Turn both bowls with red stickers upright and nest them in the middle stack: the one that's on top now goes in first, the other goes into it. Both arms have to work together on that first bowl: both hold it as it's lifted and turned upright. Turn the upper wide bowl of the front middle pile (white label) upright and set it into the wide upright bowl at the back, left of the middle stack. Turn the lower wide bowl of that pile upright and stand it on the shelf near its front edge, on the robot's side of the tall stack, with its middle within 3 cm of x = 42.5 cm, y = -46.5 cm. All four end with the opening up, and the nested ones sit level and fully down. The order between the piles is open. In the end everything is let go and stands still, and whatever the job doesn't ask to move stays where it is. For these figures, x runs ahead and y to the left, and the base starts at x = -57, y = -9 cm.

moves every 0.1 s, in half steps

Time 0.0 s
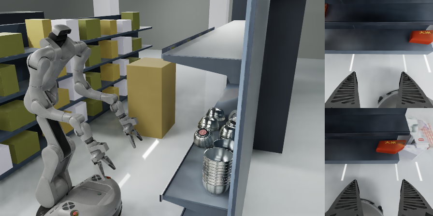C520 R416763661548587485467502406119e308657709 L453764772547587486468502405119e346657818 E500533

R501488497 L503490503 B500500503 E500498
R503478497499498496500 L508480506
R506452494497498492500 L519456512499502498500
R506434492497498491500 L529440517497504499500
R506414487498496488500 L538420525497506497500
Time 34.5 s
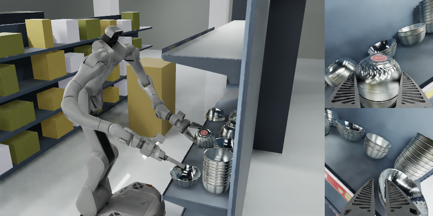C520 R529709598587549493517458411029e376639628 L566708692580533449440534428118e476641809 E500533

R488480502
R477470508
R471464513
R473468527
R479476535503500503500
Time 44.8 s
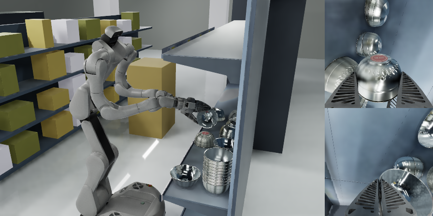C520 R580665711592526529485592464004e417655685 L572681714584526452539410519117e429653801 E500533

R499486498431494508496 L495488455430494506490
R498496494425492510496 L493490450426494507490
R499502490423492511496 L493490445422494509490
R498506484421494509496 L494488441422494507490e509516435
R498512477422494509496e546482509 L494486436424494506490e524518430
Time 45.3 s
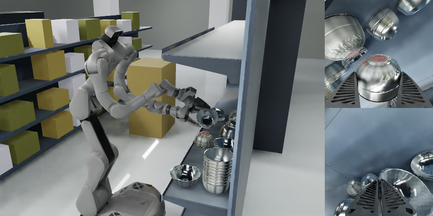C520 R579666710588546510482554418004e427653679 L570680703585502448542440568117e427655791 E500533

R499516473429494509496e538482523 L494486436428496507490
R496518472433496509496 L495486440431496508490
R496516472441496508497 L496486448441496506490
R498516471450498507497e516488520 L498486454451496505490
R498512477465498504497e502492529 L500488466465498502490
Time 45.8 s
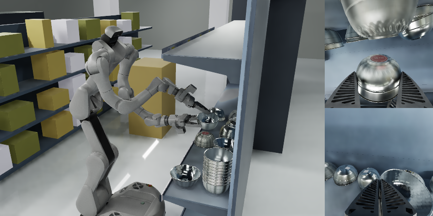C520 R578671702584551485484497401004e435650683 L568679689588480457542490590117e438658775 E500533

R497508486480498503497 L500488477475498502490
R495506493490500501497 L495494491488498502514
R497504499e492496524 L492496501
Re488496532 L471500513e484500514
R495506504 L452504521e468500524
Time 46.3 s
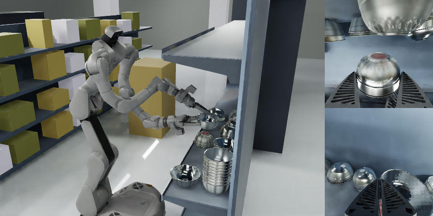C520 R578672700584550481484490402004e433649688 L565677688588477459541497591119e439658773 E500533

R496504501 L446514528
R499500492 L446516528
R499494475500496500497e491504503 L459516523509500495500
R496496465500494500497e487508494 L471514519516502490500
R490500455498494501497 L480516520533502480500
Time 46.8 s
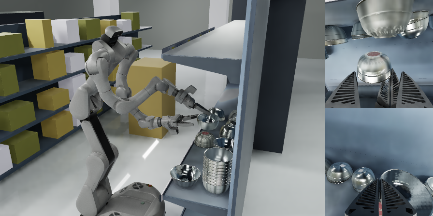C520 R577671696585550484487490401004e432650686 L555680694587475457541487590119e434657780 E500533

R490500442496492501497 L481518519547502472500
R490498431496490501497 L487518522561504463500
R492494424496490499497 L489518523570504458500
R494494419496490499497 L494518525577504453500
R494496419496490499497 L494518524582504449500
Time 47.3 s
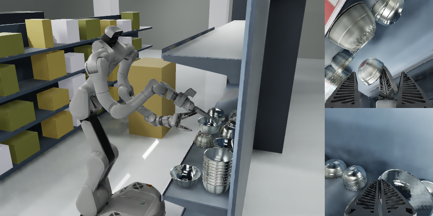C520 R575671679586550490495488401004e430653671 L552683697575477438528427562119e435656794 E500533

R497496420496492499497 L496518525584504449500
R498500422496492499497 L497518522584504449500
R500502428497492499497 L497518520578504451500e483480548
R503500431497494499497 L499520520573504455500e483482540
R507504432497494499497 L499524515570502458500
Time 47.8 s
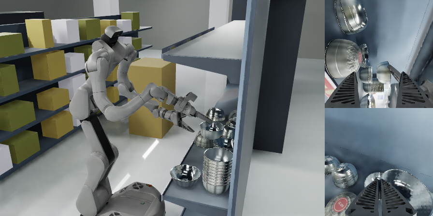C520 R575671662587550495502486401004e428653653 L552688701566494425489401497119e434651807 E500533

R509506431497494499497e490486431 L501526515570502458500
R512512426497496499497 L504530511571504455500
R516512420496496499497 L507532508574506452500
R517514424497496499497 L511534507576504451500
R517514424497496499497 L511532507574504452500
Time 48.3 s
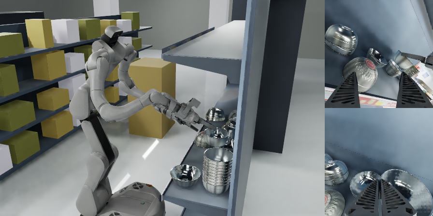C520 R579675645587550499507485401004e426649639 L554697703565518427451436441119e436647815 E500533

R517514428497496499497 L512528504569504456500
R517512430497496499497 L514528503566504459500
R515510441 L513522502557504463500e517500500
R513508448497498499497 L511518500550504467500e515502495
R509504467 L506516498533502480500
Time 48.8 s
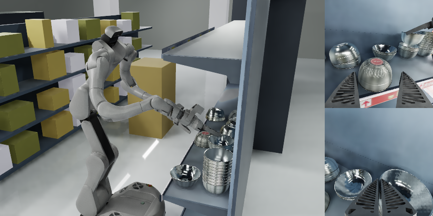C520 R582678631587549500509484402004e426645631 L556704704571531438437491423119e440646816 E500533

R506504476 L506510498522502486500
R504502492 L503506501513500493500
hold
hold
hold
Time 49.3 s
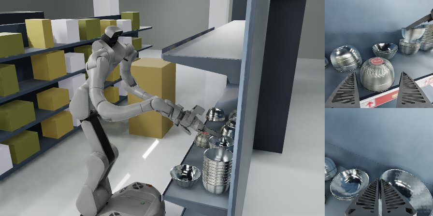C520 R583678629587549500509484402004e426645631 L557705704573533440436499423119e442646816 E500533

hold
R499508503 L501506497
R498516501 L505508496
R498530501500498500497 L513514493
R499540503 L516518490
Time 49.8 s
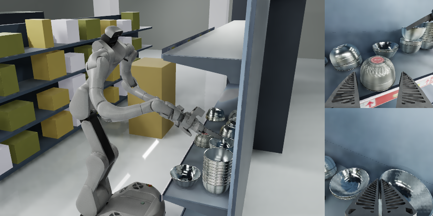C520 R583682629587548501510483402004e425645631 L558707704573534440437500423119e443647815 E500533

R498544501 L521518486497502499500
R497544503 L522518484
R497536503 L522518484
R497530503 L519516482
R499524503 L519514482
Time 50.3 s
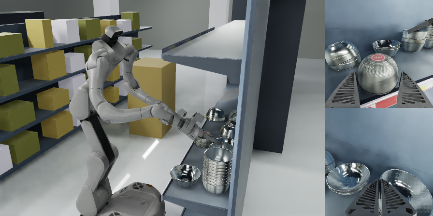C520 R583690629587548501510483402004e424646633 L563712701573533440436499423119e448649810 E500533

R497522503 L521512482
R497520503 L521508482
R497518503 L521508482
R499514503 L515504484
R499510503 L510502488
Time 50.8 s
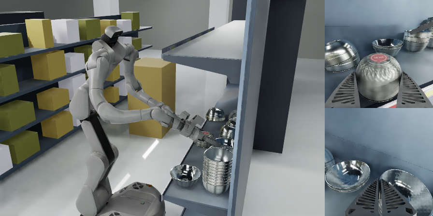C520 R583693629587549501510483402004e424647634 L568715697573533440436499423119e452651806 E500533

R499506503 L506500492
R499504503 L501500496
R499504503500498500522 L499500496499500498477
R499502503500498500522 L499500496499502498477
R498502501500500500517 L499500496500500500479
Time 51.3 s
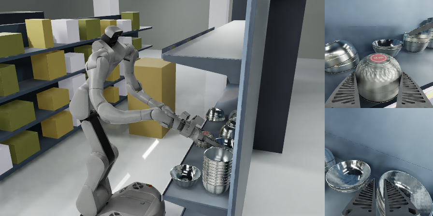C520 R583694629588548501511483402023e424647634 L568715697573532439436500423118e453651805 E500533

L499500498500500500479
L497500499500500500479
hold
hold
R496490499 L500488500498500501490
R494482500 L501478502
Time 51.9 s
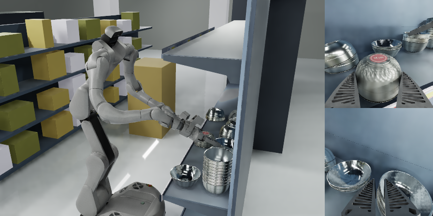C520 R582693630588548501511483402024e423647633 L568714696573532439436500423118e452651805 E500533

R487468500 L502458506495500504490
R480458503 L502444506493498505490
R472454506 L500436500493498505490
R469458509 L499434498491498505490
R458462513521504499514 L498426494479496512490
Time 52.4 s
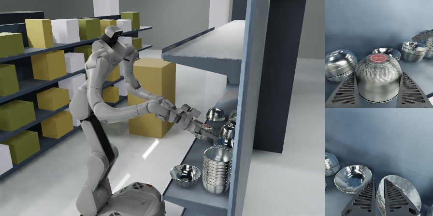C520 R577681631588547502510486401027e419647632 L568700696572531438437491423118e449650809 E500533

R448464516539508497514 L494420489469494520490
R437472525560512495508 L489418481456494526490
R432476535576514494500 L487416475449494531490
R434482541582514492500e444542586 L489428474448492532490e454520461
R438482548584514491500e451540600 L487438471446492532490e452522449
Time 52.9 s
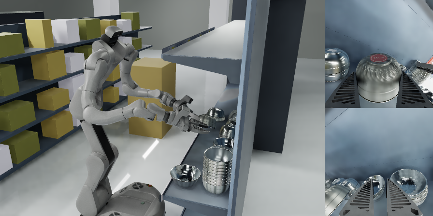C520 R564670635593535515499542409037e407653643 L567681692570523432450447431118e441652805 E500533

R453484559582514492500 L483458466444490535490
R466482559576514492500 L483470464443490535490
R478480563578516491500 L482486462439490537490
R484478567580518493500 L481494460436490540490
R491480565578516491500 L484498461441488538490
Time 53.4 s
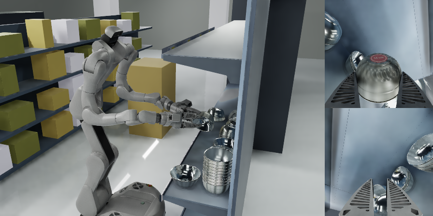C520 R557664650596516521495587452037e402658667 L562676683570510429476410463118e432656791 E500533

R496480559571516491500 L485500463444488535490
R496488542553512494500 L488500472458492526490
R497492533537508497500 L491502480472494516490
R499496515518504498500 L497498491486498507490
R500498506508502499500 L499498496492498503490e504500505
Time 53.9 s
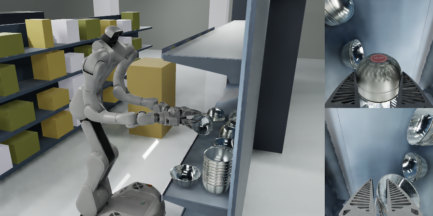C520 R557661659599504516497600491037e401656685 L559677676573503432496400492118e426656781 E500533

L500496500e506500511
L503496503
L503494503
L503494501
L501496502
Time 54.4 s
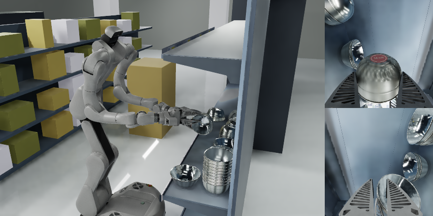C520 R557660659599504516498600492037e401656685 L559676676573502432496400493118e427657782 E500533

hold
hold
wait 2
R505500507
R510500516 L500500500
R516500522502502499500
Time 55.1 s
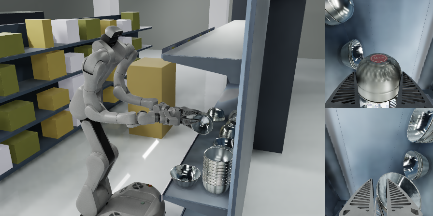C520 R558661661599504516498600492037e401656686 L560676677573502432496400493118e427657782 E500533

R521498524 Le510500516
R520494520e500500500 Le513500519
R518492515e499502490
R516496509
R515496512
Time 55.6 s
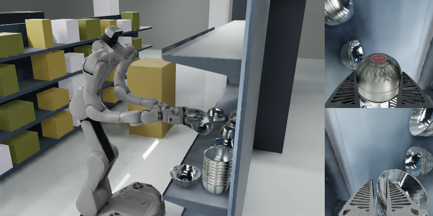C520 R562660667599503515498600494037e401656687 L560676677574502432496400493118e428657784 E500533

R512496509
R508496506
R507498502500500500463e496502489
R504498499500500500463e495504487
R501498496498502501482
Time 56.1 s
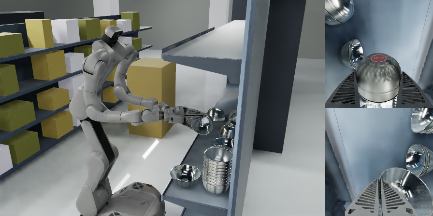C520 R564660669599503515498600494003e402656687 L559676676573502432496400493118e429657784 E500533

R501498496
R501498496
hold
L499498504500500500514
L498498507
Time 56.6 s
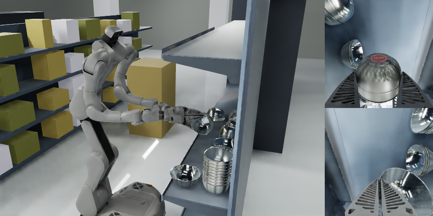C520 R564660669599504515497600494003e402656686 L559676677573502432496400493118e428656785 E500533

R501498496496500501497 L491496529e491494529
R501496497494498500497 L488496551e483490540
R507486495475492502497 L484500563
R511476494458488507497 L479498559
R514468485437484508497 L476496551509504495500
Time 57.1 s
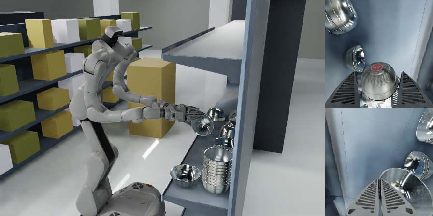C520 R565659666598512518494596472003e404657679 L557675689574502432496400492119e425654794 E500533

R515466482424480508497 L475496543517508489500
R517472475417478511497 L474494539535512479500
R517478471415478511497 L473496537547514472500
R518486462419478510497 L475498537557516469500
R518492455425480510497 L476500534562518465500
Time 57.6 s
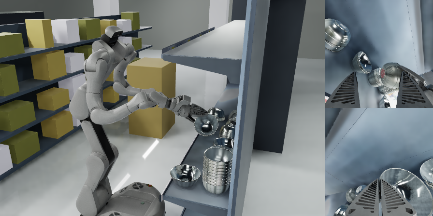C520 R568657659592535519496555417003e415655653 L552674699568513428473412460119e425648809 E500533

R522506448437484508497 L481502530562518465500
R525512444445486507498 L485506529558518466500
R529526439450488507498 L494512524554518468500e530472547
R533532433451488507498 L499518522555516470500e534474541
R535538426455490505498 L507518519554516468500
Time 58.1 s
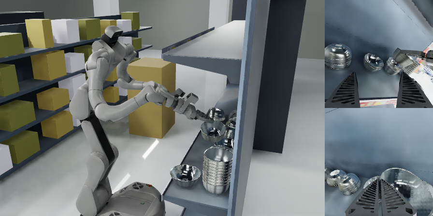C520 R575665645587549510505512401003e425647634 L550676705564530429445453431119e432641822 E500533

R537540421457490505498 L511516517558518466500
R536534428463492503498 L510520516554516468500
R533528433467494503498 L513516512549514470500
R526518453477496502498 L510514509535510479500
R519508465485498501498 L509506507524508485500
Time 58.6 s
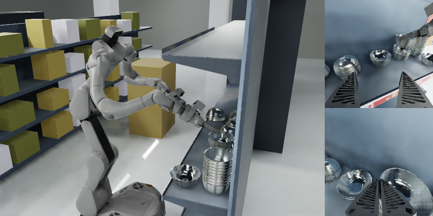C520 R581674632585553502511486402003e429640625 L553680708564541435431493428119e444635829 E500533

R509502484492498501498 L506504506514504493500
R504498494 L504500505506500498500
hold
hold
hold
hold
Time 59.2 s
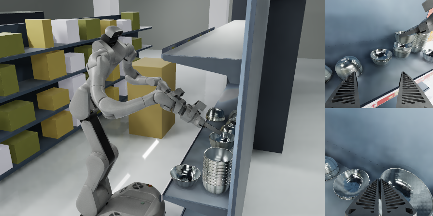C520 R582674630584553501512483402003e430639624 L553681709564543436430499429119e446634830 E500533

hold
hold
R498508501
R498516501
R498532501501500497498
R496544501
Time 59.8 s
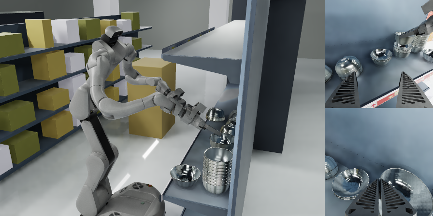C520 R583677629585552501512482402003e429640625 L553681709564543436430499429119e446634830 E500533

R494552502499500498498
R496548501
R495540504
R497530503
R497524503
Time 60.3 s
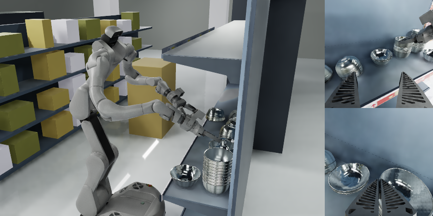C520 R582686629586552500512481402003e426642627 L553681709564543436430499429119e446634830 E500533

R497522503
R499520503
R499518503
R499512503
R498510505
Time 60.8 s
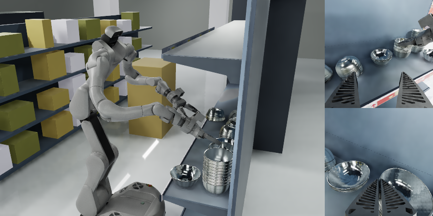C520 R582690629586552500512482402003e425643627 L553681709564543436430499429119e446634830 E500533

R498506505
R497504503
R499504503500498500523
R499504503500498500523
R498502501500500500517
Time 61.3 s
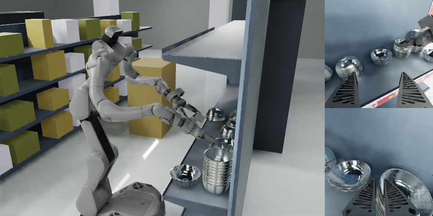C520 R582690629586552501512482402023e425643627 L553681709564543436430499429119e446634830 E500533

hold
hold
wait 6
R498490501
R494480502
R489466504
